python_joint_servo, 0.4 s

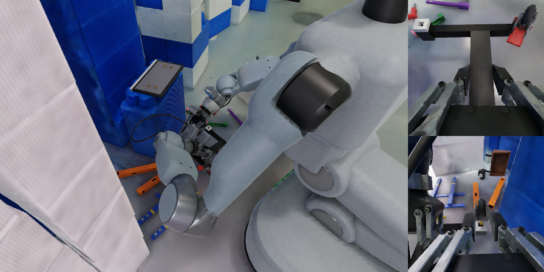R joints -16 73 -54 52 35 10 -41, 469 143 158, 1 86 -50, 100 0 2, 22. L joints 49 -53 11 -76 1 -1 57, 365 69 103, 0 -70 -71, -100 0 0, 34. Camera -143 566 1000, 50 -44 -75, -66 -75 0
right.servo_j([-0.281, 1.275, -0.947, 0.908, 0.615, 0.177, -0.708])
right.gripper.move(0.022)
left.servo_j([0.861, -0.931, 0.187, -1.332, 0.024, -0.010, 0.997])
left.gripper.move(0.034)

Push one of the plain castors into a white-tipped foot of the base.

right.servo_j([-0.291, 1.292, -0.955, 0.864, 0.606, 0.200, -0.710])
right.gripper.move(0.000)
left.servo_j([0.861, -0.931, 0.187, -1.333, 0.023, -0.012, 0.997])
left.gripper.move(0.000)
